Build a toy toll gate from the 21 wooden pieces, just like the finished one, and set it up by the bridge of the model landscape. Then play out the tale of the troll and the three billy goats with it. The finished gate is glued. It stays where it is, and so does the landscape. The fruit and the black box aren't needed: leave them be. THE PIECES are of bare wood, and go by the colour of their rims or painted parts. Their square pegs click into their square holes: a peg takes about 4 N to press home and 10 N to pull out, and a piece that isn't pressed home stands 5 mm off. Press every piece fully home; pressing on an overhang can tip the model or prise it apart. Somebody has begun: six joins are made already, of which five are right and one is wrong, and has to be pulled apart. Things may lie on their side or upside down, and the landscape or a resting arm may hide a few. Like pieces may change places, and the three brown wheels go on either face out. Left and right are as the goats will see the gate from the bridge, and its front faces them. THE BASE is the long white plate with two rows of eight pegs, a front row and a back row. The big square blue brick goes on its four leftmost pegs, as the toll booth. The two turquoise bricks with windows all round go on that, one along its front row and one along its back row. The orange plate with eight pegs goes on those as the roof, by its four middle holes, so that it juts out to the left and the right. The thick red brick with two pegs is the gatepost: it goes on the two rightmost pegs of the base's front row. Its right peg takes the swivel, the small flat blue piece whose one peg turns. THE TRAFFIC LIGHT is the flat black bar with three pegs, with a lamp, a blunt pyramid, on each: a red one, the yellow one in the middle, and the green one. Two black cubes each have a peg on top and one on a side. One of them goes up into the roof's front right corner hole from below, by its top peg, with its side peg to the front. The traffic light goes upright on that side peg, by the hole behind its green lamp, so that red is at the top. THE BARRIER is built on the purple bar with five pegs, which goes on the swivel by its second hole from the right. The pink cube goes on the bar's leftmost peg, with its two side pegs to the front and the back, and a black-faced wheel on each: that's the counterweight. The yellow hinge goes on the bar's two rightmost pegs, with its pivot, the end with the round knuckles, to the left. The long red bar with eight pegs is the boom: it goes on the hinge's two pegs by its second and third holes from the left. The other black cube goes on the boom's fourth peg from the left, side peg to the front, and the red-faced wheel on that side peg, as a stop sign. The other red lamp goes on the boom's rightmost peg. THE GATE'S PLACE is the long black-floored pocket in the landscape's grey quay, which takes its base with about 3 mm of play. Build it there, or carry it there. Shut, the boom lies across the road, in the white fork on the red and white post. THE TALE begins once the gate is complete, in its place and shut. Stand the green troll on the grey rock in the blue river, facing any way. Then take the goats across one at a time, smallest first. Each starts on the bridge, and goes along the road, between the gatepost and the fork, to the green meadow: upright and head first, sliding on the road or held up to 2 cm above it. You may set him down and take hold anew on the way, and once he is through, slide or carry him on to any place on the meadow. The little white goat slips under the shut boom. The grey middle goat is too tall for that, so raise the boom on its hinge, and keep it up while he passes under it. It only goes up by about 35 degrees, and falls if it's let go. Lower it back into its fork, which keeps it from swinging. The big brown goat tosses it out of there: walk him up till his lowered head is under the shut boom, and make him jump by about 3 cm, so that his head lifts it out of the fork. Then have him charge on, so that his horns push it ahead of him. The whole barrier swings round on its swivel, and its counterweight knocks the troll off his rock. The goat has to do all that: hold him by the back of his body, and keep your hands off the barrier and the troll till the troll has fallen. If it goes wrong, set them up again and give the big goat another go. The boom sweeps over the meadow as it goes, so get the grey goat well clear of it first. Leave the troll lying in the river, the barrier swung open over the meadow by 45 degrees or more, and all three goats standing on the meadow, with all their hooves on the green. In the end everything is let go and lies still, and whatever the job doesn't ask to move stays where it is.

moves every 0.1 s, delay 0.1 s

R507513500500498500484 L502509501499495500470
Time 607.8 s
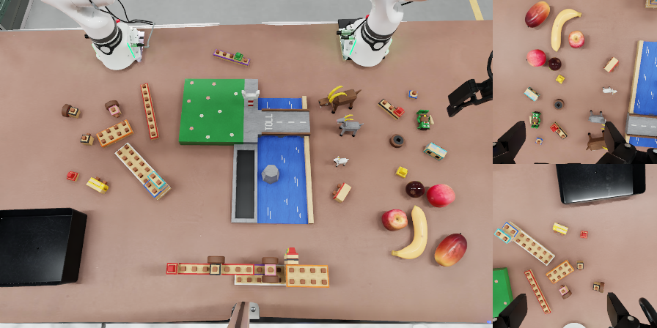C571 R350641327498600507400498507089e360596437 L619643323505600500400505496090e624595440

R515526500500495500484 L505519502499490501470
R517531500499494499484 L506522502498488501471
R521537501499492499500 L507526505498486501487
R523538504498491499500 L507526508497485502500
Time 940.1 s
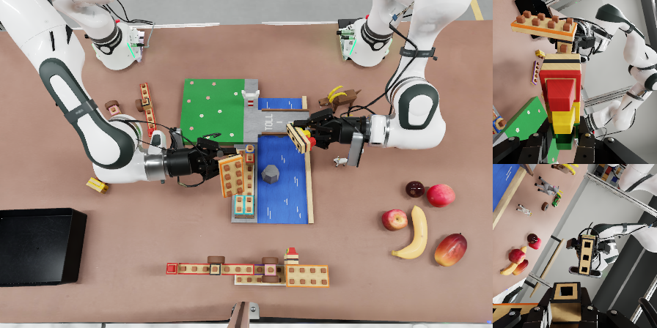C571 R493689318599506513499414552032e374622398 L530690337402515512491409540031e608604422

R499500503 L467522473492500505490
R499500502 L466520475493500504490
R499499502 L467515477493500504490
L467511478493499504490
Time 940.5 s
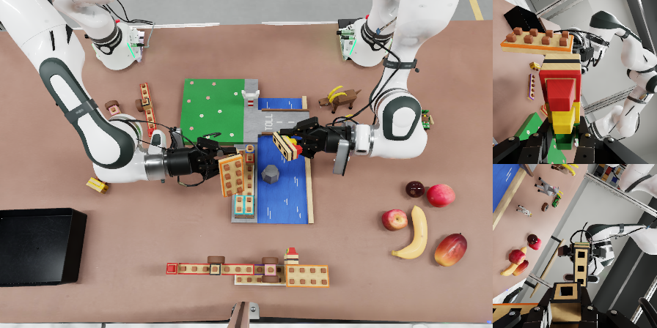C571 R493689318599506513499414551032e374622398 L521692332401510511496411546031e603608417

L470511481494499504490
L474513483495499502490
L478515484497499501490
R499501498 L481516484
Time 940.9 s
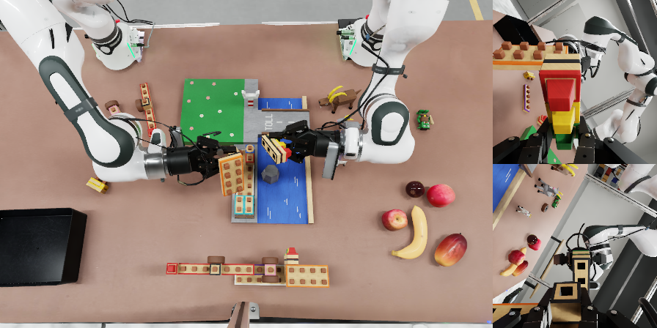C571 R492689319599507513499414552032e374622398 L513689329401506510500414551031e600611415

R499501498 L483516485
R499501498 L484517486
R499501498 L485517486
L485517486
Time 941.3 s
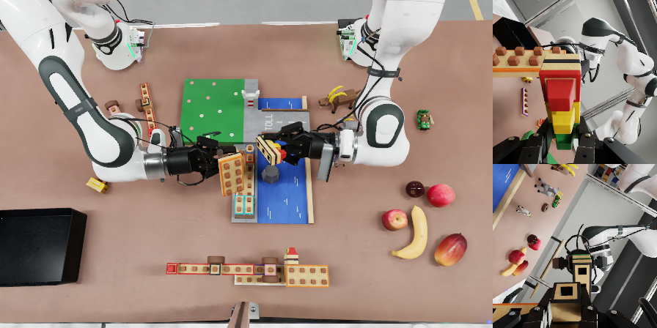C571 R492689319599507513499414552032e374622398 L510689328401505511501414552031e598612414

L485517486
L487518487
L490518488
L492519489
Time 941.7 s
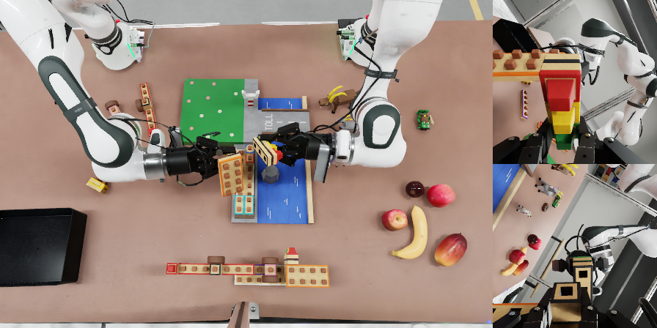C571 R492689318599507513499414552032e374622398 L508688327401505511501415553031e598613414

L493519489501498498490
L494518489501498498490
L493518489
L494516491
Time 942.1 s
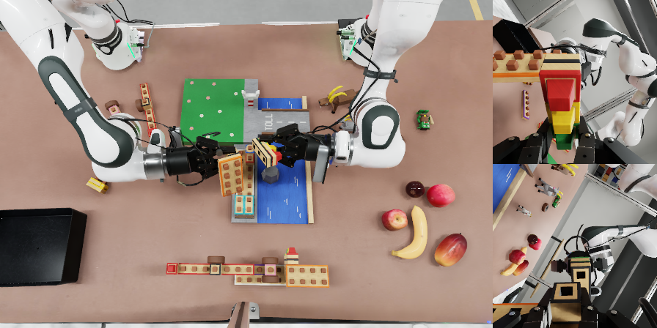C571 R492689318599507513499414552032e374622398 L507689326401506510500415553031e597613413

L496512494
L498506496
L501500498
L502496499
